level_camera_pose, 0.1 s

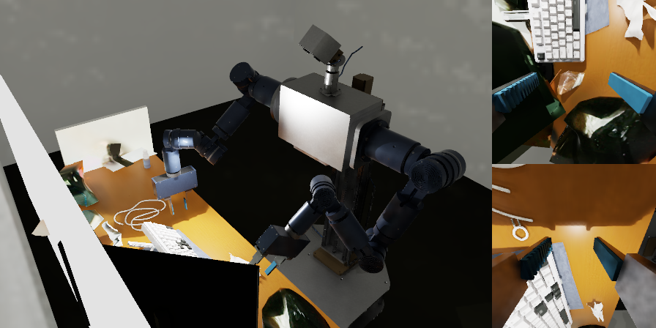R -259 1059 1240, 4 100 -7, 86 0 52, 52. L 38 978 864, -60 78 -18, 65 60 46, 92. Base. Head -22 52. Camera 1141, 0 56 83, 100 0 0
R435765560504600493586500552052 L510744466440578482565560546092 B500500500 E500500

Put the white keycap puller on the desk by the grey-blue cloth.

R423767555504600493586500551047
